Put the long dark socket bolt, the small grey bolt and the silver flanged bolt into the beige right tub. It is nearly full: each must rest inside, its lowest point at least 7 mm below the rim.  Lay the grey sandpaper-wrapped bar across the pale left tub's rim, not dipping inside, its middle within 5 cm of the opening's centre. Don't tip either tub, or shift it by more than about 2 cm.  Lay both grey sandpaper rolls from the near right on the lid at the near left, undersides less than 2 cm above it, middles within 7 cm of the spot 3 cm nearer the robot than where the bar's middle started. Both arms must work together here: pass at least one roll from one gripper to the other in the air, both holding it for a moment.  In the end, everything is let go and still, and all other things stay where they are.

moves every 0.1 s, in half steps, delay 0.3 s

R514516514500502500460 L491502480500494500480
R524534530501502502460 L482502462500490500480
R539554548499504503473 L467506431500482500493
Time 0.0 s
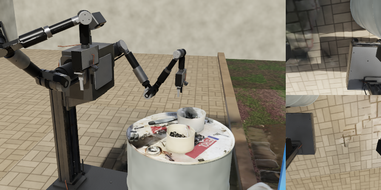C520 R437615585500600499464499407082e358567557 L564696784498600501468501405082e518694801

R554572561499506503484 L456508409499476498500
R556580567499504504494 L450508397499476498500
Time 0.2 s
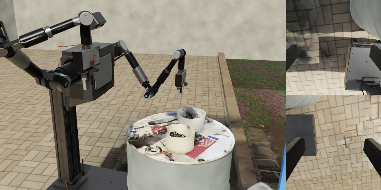C520 R439617587501600499463499407051e360566557 L562697781498600501471501404067e517694798

R557584569499504504500 L448508393500474500500
R559584570499506503500 L448510391500472500500
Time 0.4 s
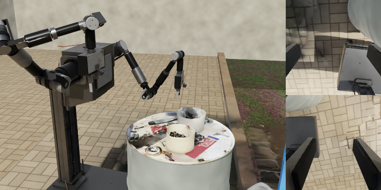C520 R445623592502600499461500408033e364563558 L559698773498600501479501402064e514695792

R558584571499506503500 L448510391499472498500
R558586571499506504500 L446510392499474498500e459500447
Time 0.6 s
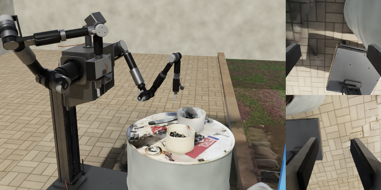C520 R452631599502600499459500409030e372559560 L553699762499600501490501401063e508696783

R558586571499506504500 L446510392500474500500e465496457
R558586571499504504500 L450510397500474500500
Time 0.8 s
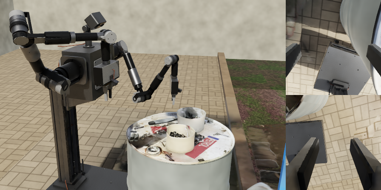C520 R459640607502600500456501410030e382555563 L548700750499600501501501400063e503696774

R558586571499504504500 L449510395500474500500
R558588572499506503500 L451510401500474500500
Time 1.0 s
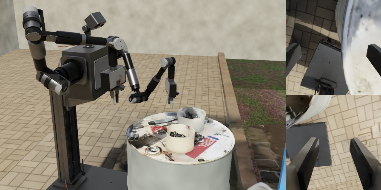C520 R466648614502600500453501411029e394552566 L542701738499600501513501401063e498696768

R556588573499506503500 L457508411501478497500
R556586571499504504500 L470504441501486497500e520490501
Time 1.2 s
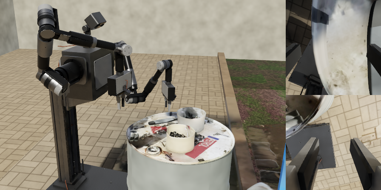C520 R473657622501600500452501413029e407550571 L537702727499600500523500403063e494695764

R558586571499504504500 L483502464502490499500e518492504
R556588573499506503500 L495502485
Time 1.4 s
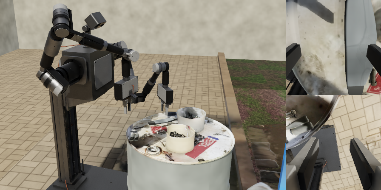C520 R480666629502600500449501414029e420551577 L531704716499600500533500406063e494694762

R556588573499506503500
R556588573499504503500 L501498504e530498523
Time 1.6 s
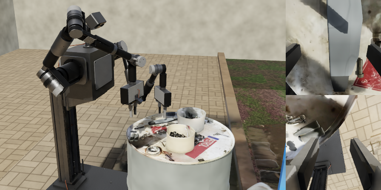C520 R488674636501600500447501415029e432553583 L528704710499600500538500407063e495693762

R554588574499504503500 L501498504e538496529
R551584571499504503500 L506498506
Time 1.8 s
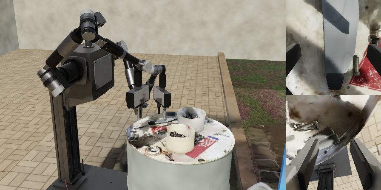C520 R495682644502600500444501417029e443557590 L527705709499600500539501408063e497693762

R547578566501504502500
R530558549501504502500 Le538494529
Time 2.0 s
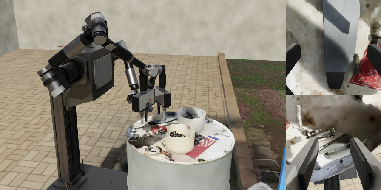C520 R502691652502600500443501418029e453563598 L527705709499600501539501408063e499692763

R516540532 Le547490536
R502522518 L504500505
